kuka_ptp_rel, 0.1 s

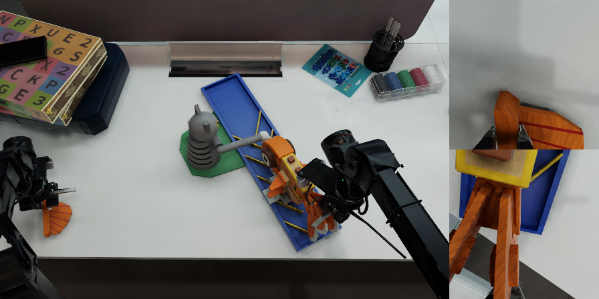R joints 18 90 84 -82 1 -23, 267 -222 149, -1 -1 -100, 65 -76 0, 4. L joints 24 111 80 -56 -10 11, 324 478 31, -4 18 -98, 24 -95 -18, 14. Camera 5 1 938, 47 2 -88, 0 -100 -2

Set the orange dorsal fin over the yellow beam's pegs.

R: PTP_REL {A1 -0.20, A2 -0.76, A3 -1.09, A4 1.12, A5 -0.31, A6 -0.28}
R: GRIP(0.0)
L: PTP_REL {A1 0.02, A2 -0.37, A3 0.81, A4 -1.23, A5 0.00, A6 0.01}
L: GRIP(0.0)
